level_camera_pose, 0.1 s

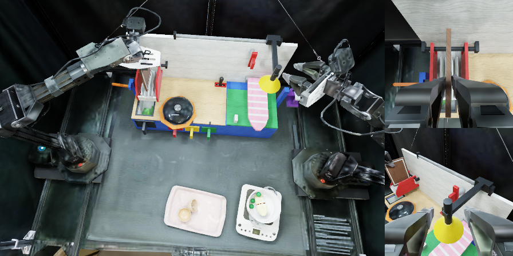R 289 574 410, -62 31 72, 76 1 65, 40. L -163 682 507, 3 88 48, 100 1 -8, 6. Camera 990, 1 93 38, 100 -1 0
R572644353438531572576501565040 L459671377503588548600501492006

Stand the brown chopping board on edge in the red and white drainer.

R572647353439534572576500564040 L459674377503587549600501493000
